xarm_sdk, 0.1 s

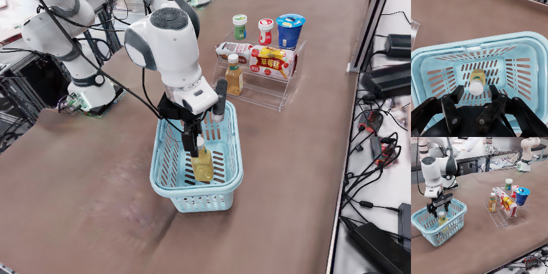R 592 -191 159, -1 0 -100, 31 -95 -1, 63. Camera 878 -598 732, -35 57 -74, 90 41 -12
arm.set_servo_cartesian([591.9, -191.4, 158.9, -179.7, 0.4, 17.9])
arm.set_gripper_position(850)

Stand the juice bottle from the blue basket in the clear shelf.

arm.set_servo_cartesian([593.1, -190.9, 154.8, -179.7, 0.2, 17.8])
